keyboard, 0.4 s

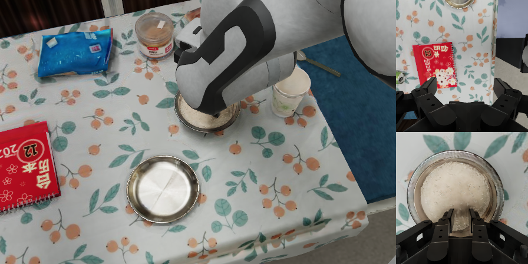R 55 771 501, 0 100 0, 58 0 81, 23. L -292 505 256, -1 100 -1, 23 -1 -97, 85. Camera 814, 1 87 49, 100 -1 0

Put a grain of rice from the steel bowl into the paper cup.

R> d1 f7 s2 x1
